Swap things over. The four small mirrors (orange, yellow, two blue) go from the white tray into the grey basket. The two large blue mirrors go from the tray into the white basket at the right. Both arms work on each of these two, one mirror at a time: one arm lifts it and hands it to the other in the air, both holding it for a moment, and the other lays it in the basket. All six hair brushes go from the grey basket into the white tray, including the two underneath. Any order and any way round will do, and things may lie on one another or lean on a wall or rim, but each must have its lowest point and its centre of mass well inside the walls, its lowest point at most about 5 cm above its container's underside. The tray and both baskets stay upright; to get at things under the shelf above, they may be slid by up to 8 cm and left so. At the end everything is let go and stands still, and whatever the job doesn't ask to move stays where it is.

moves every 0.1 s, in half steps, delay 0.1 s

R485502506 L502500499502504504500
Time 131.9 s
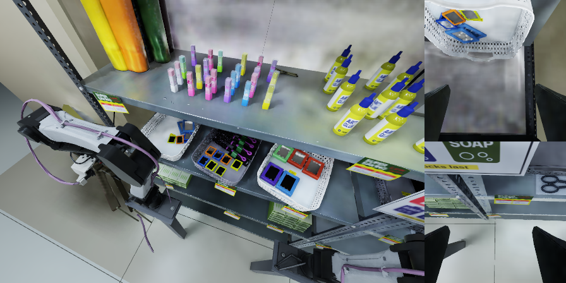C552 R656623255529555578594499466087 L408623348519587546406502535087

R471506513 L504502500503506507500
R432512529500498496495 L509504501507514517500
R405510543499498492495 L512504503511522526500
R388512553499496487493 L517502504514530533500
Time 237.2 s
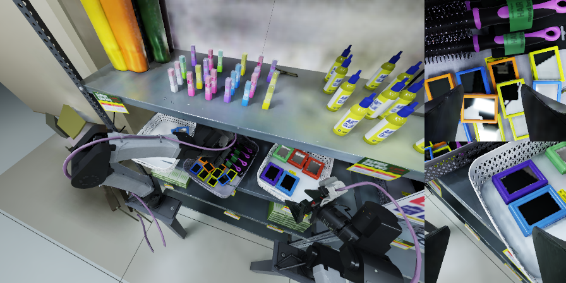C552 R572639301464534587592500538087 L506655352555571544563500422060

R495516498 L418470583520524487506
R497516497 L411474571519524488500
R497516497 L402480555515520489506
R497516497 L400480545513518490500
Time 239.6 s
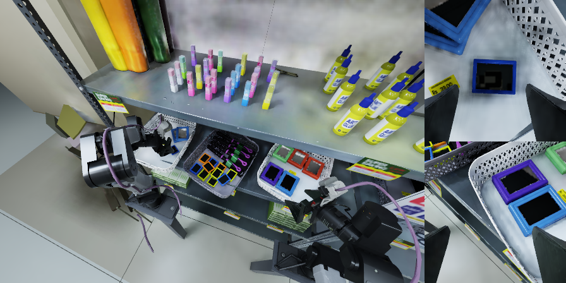C552 R572639301464534587592500538087 L446665373563561548561498421069

R495516498 L503500497
R497516497 L502500495
R497516497 L502500495
R497516497 L503498497
R495516498 L503498497
R495516498 L503498497
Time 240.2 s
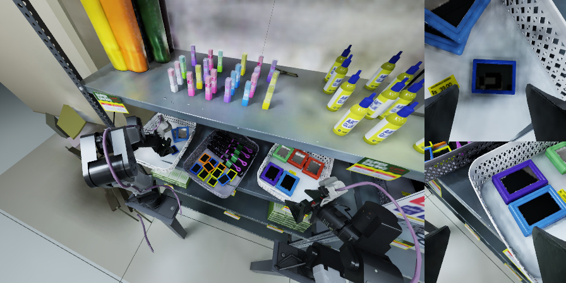C552 R572639301464534587592500538087 L446666373564561548561498421069

R497516497 L503500497
R497518497
R495516498
R495516498
R497516497
R497518497
R497516497
R495516498
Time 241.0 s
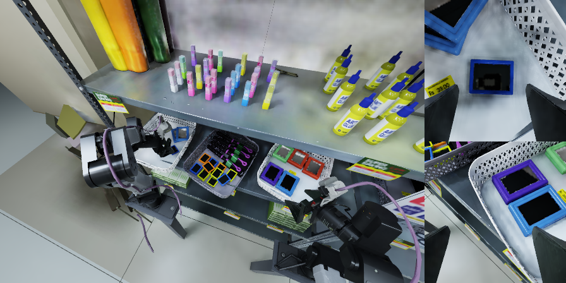C552 R572639301464534587592500538087 L447666372565560548561498421069

R495516498
R497516497
R497516497
R497516497 L498506501499502503500
R495516498 L498516501498502505500
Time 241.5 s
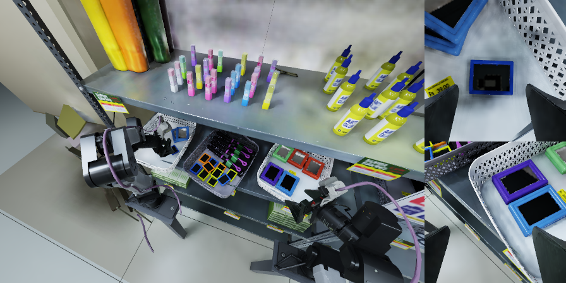C552 R572639301464534587592500538087 L447666372565559548560498420069

R495516498 L502530504494504507500
R497516497 L505544502488504507500
R497516497 L509550501487502510500
R497516497 L512548502488500512500
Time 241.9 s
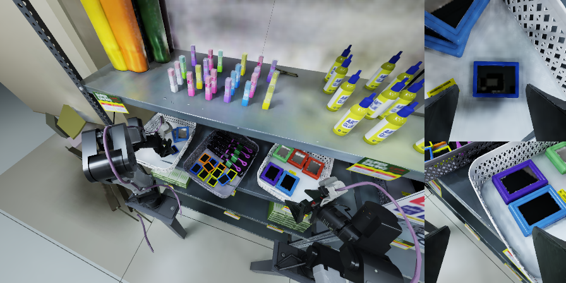C552 R572639301464534587592500538087 L447669374564560547559500419069

R495516498 L508538499487498510500
R495516498 L505532496485496506500
R497516497 L502522495488498503500
R497516497 L502514495492500501500
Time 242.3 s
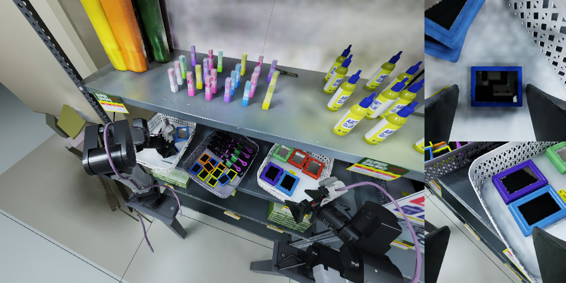C552 R572639301464534587592500538087 L448672375563563545558501418069

R497516497 L502514495494500501500
R495516498 L502514495494500501500
R495516498 L502514495492500501500
R497518497 L504514494492500501500
R497516497 L504514494492500501500
R497516497 L502514495492500501500
R495516498 L502514495492500501500
R495516498 L502514495492500501500
R497516497 L502514495492500501500
R497516497 L502512495492500501500
R495516498 L502512495492500501500
R495516498 L502512495492500501500
R497516497 L502512495492500501500
R497516497 L502512495492500501500
R497516497 L502512495492500501500
R495516498 L502512495492500501500
R495516498 L502512495492500501500
R497518497 L502512495492500501500
R497516497 L502512495492500501500
R497516497 L502512495492500501500
R495516498 L502512495492500501500
R495516498 L500512496492500501500
R497516497 L502512495492500501500
R497516497 L502512495492500501500
R497516497 L500512496492498501500
R495516498 L500512496492498501460
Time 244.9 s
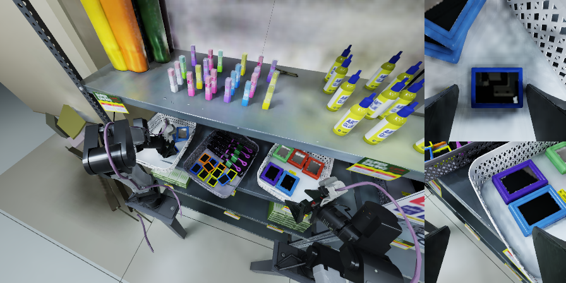C552 R572639301464534587592500538087 L448672375563563545558501418069

R495516498 L502512495492498501460
R497516497 L499514494492498501460
R497516497 L499514494493498503460
R495516498 L499512494493498503460
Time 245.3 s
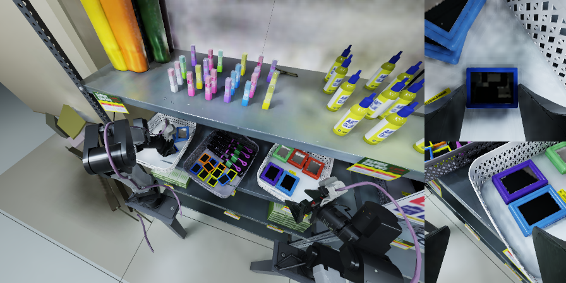C552 R572639301464534587592500538087 L448672375563563545558501418052

R495516498 L499514494493498503490
R497516497 L499514494493498503490
R497516497 L499512494493498503490
R497516497 L499514494493498503490
R495516498 L499514494493498503490
R495516498 L497498493496500502490
R497516497 L493482494500500500490
R497516497 L484458489
R497516497 L477438492
R495516498 L474432511511500504490
